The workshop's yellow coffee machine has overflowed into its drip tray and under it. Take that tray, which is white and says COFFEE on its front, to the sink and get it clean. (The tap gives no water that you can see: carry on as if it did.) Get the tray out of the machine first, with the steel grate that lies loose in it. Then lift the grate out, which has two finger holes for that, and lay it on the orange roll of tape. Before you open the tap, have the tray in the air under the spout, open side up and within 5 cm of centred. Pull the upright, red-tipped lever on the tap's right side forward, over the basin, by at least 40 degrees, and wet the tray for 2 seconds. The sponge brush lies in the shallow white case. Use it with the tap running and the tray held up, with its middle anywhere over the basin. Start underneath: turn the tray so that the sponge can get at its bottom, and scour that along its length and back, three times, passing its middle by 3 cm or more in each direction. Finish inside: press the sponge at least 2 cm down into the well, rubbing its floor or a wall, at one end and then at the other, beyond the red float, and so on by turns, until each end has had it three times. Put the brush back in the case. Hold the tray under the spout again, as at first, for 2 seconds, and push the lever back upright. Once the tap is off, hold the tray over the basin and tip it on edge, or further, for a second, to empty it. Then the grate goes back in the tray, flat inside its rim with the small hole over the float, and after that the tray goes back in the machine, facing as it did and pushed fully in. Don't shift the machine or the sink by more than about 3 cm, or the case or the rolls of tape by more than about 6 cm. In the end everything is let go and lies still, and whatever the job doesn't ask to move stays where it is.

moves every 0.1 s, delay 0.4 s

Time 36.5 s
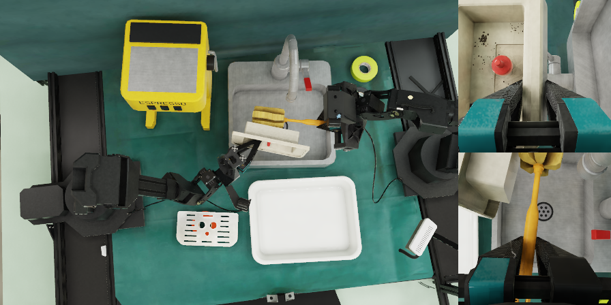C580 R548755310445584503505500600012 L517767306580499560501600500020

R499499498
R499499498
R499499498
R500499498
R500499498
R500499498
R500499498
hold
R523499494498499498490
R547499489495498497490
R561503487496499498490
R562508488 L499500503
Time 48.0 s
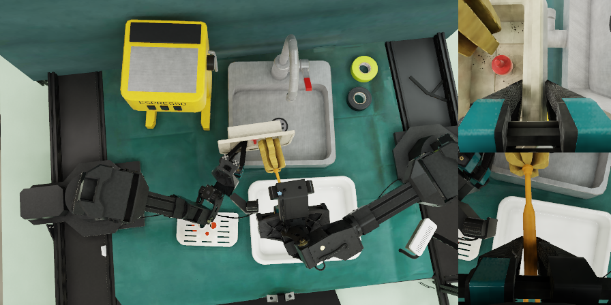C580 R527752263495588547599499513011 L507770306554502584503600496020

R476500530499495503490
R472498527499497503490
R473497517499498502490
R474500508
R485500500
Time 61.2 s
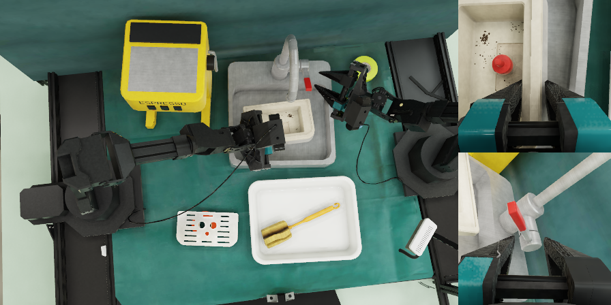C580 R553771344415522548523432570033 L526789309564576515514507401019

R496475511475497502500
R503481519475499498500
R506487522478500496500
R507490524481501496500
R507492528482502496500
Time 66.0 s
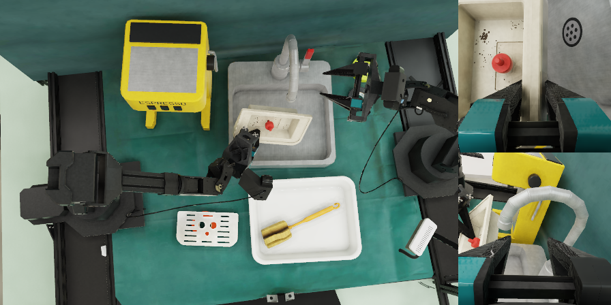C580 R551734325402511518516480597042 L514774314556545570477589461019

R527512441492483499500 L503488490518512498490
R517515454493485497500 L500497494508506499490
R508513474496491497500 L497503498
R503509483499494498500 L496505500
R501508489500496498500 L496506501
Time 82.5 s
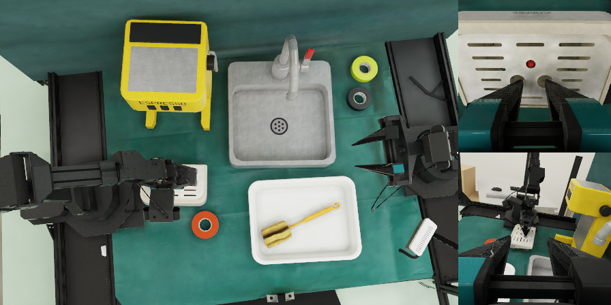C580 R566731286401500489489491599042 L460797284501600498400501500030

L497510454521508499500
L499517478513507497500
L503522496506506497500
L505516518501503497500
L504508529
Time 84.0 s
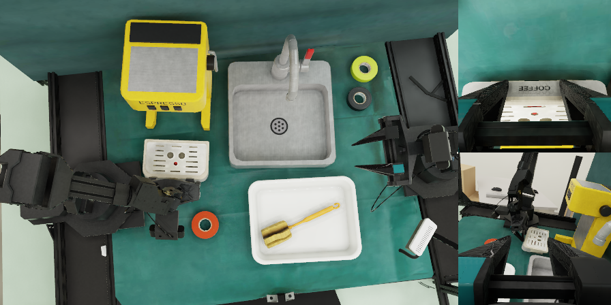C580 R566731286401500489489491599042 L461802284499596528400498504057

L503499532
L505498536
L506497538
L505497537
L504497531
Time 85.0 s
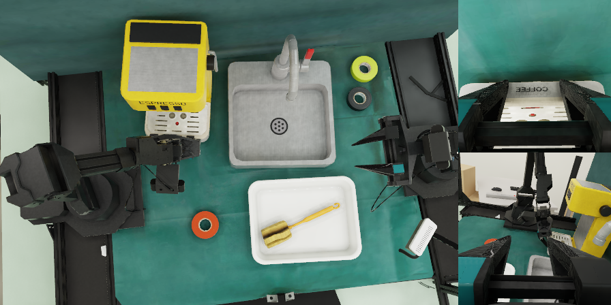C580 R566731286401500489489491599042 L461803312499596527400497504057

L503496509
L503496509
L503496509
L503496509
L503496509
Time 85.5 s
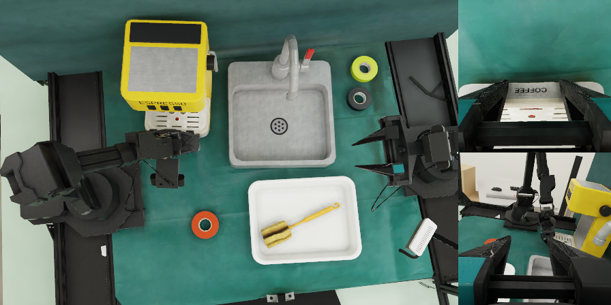C580 R566731286401500489489491599042 L460803315499596527400498503057

L503496509
L503496509
L503496509
L503496509
L503496509
L503496509
L503496509
L503496509
L503494505
L503493501502499499500
L506482492503499497510
L510473485503500495510
L512456482502501495505
L510446482501502496500
L504451486500501499500
L498462487499500502500
L497479491
L500490495500501501500
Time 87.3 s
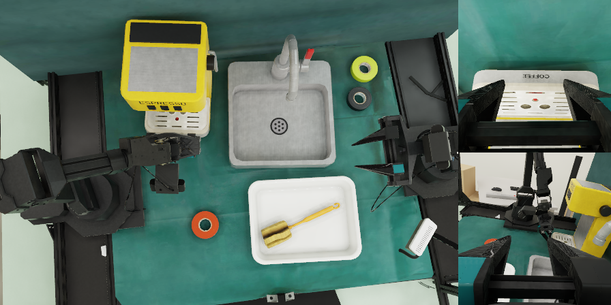C580 R566731286401500489489491599042 L462793311502596529400501502066

L502495498
L504496499
L504496499
L504496499
L504496499
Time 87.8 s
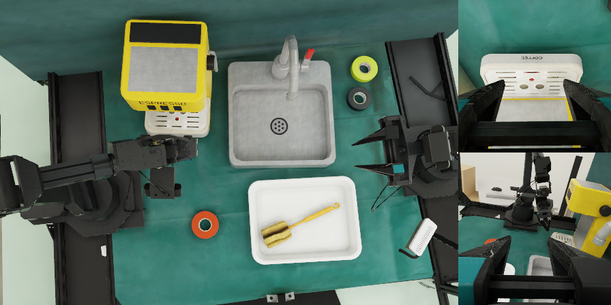C580 R566731286401500489489491599042 L460782307499596528400498501066

L503497499
L502498500
hold
hold
hold
hold
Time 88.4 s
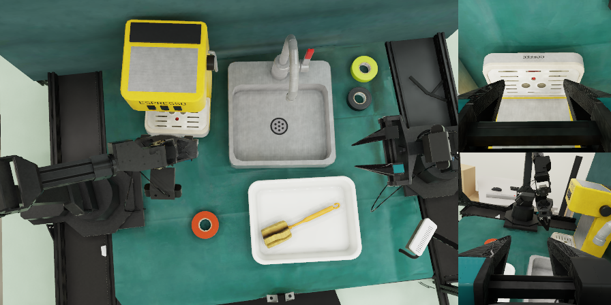C580 R566731286401500489489491599042 L461781307500596529400499502066

hold
hold
hold
hold
hold
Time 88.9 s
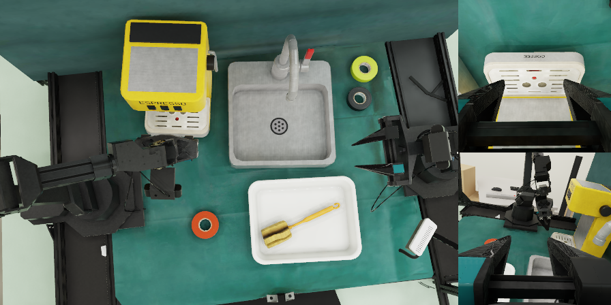C580 R566731286401500489489491599042 L461781307500596529400499502066

hold
hold
hold
hold
hold
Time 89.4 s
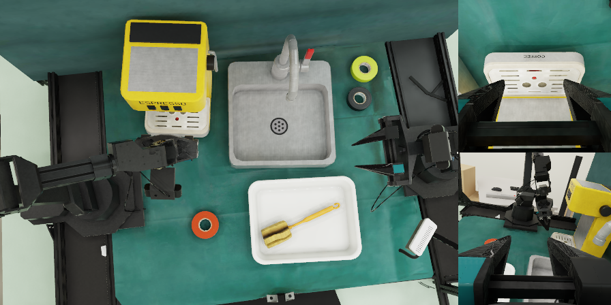C580 R566731286401500489489491599042 L461781307500596529400499503066

hold
hold
hold
hold
hold
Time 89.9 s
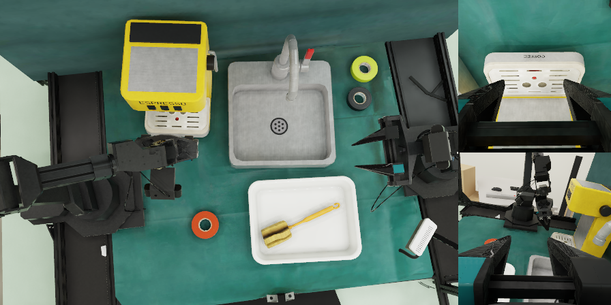C580 R566731286401500489489491599042 L461781307500596529400499503066

done
